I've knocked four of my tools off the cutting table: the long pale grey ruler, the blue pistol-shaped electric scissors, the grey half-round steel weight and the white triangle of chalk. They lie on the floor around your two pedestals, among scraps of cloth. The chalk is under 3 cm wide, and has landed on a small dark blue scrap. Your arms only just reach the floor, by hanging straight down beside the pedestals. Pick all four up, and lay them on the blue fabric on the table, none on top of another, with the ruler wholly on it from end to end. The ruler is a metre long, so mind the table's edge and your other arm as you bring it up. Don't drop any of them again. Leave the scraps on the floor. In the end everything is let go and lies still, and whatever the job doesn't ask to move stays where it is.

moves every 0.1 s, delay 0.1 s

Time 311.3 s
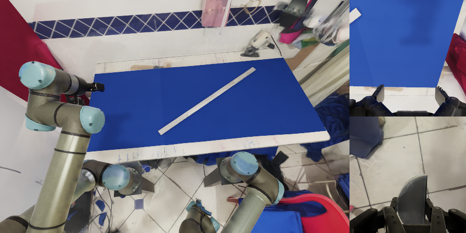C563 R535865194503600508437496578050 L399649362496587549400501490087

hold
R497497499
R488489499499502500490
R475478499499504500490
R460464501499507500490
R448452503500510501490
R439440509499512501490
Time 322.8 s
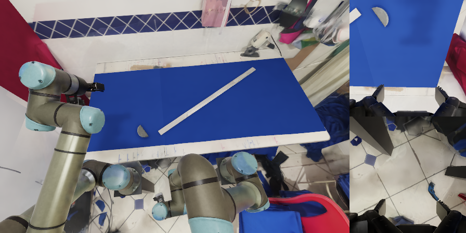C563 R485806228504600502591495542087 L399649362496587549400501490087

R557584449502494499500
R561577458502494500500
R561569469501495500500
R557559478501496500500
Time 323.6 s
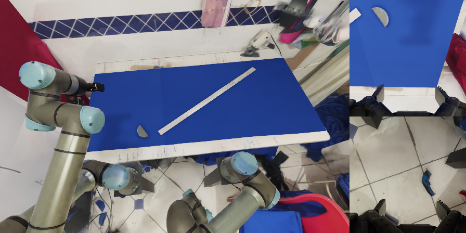C563 R522849209504600506586493550087 L399649362496587549400501490087

R502502500
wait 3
R499504499
R499516496499498500500
R498533490499496500500
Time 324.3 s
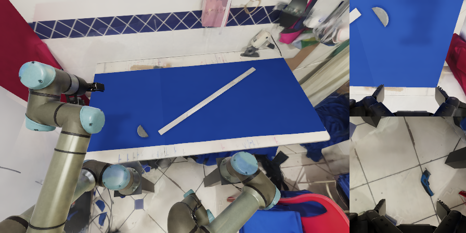C563 R522851208504600506586493551087 L399649362496587549400501490087

R499552486499493500500
R501567483499491500500
R507581483499489500500
R514592484499488500500
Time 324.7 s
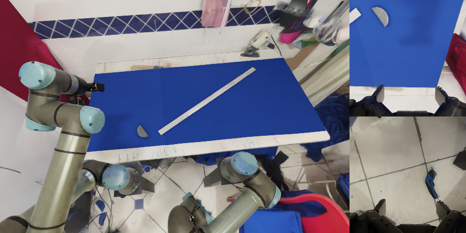C563 R522873203503600505580494560087 L399649362496587549400501490087

R521600488498487501500
R530605494498487501500
R539605501498486501500
R547603508499486500500
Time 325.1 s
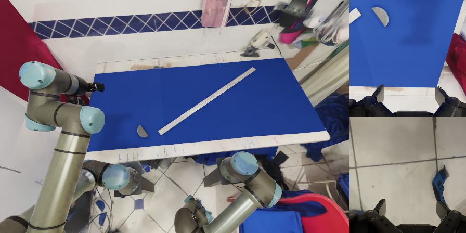C563 R531909200501600503569497572087 L399649362496587549400501490087

R553597516499486500500
R556590522498486500500
R557580527498487500500
R555568530498488500500
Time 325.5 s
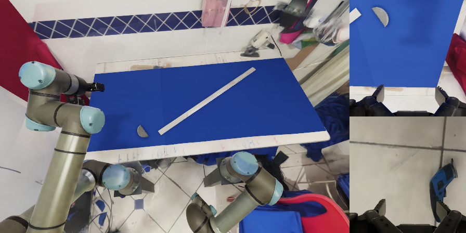C563 R550943207501600501555499583087 L399649362496587549400501490087

R551555530499490501500
R543543528499492501500
R532530522500494501500
R520518514500496500500
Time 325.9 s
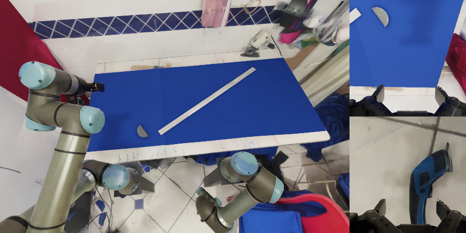C563 R566960218500600500546500589087 L399649362496587549400501490087

R509507506
R502502501
hold
hold
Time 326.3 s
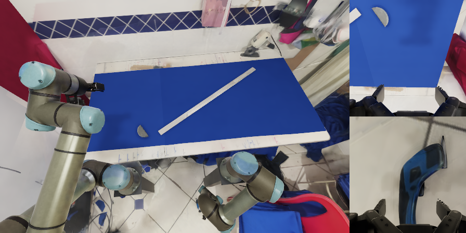C563 R568961219500600500545500590087 L399649362496587549400501490087

hold
R499506499
R499511498
R499515499
R500514499
R500513500
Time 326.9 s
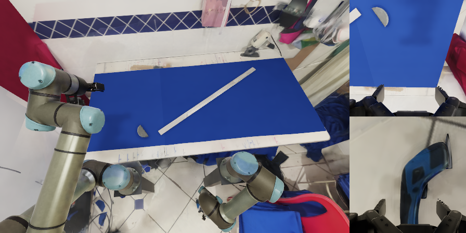C563 R568966219500600500545500590087 L399649362496587549400501490087

R500511499
R501510500
R500506500
R501505501
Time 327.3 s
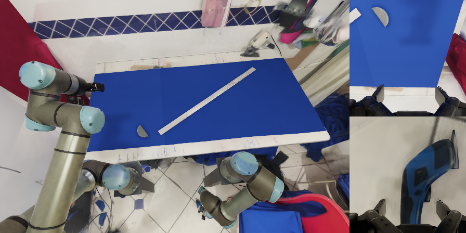C563 R568969218500600500545500590087 L399649362496587549400501490087

R500505501
R501505500500500500460
R501502500500500500460
R501500500500500500460
